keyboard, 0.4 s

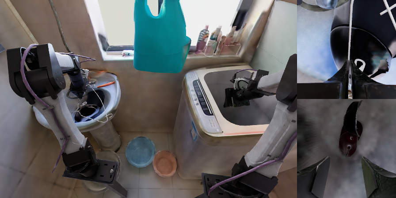R 463 575 480, -6 83 55, 100 4 5, 59. L -419 511 520, -28 92 28, 96 27 10, 2. Camera 1034, -3 73 69, 100 3 0

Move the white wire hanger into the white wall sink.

R> a6 r37 s13 i1 j1 L> a43 r4 s41 e4 l1 x2
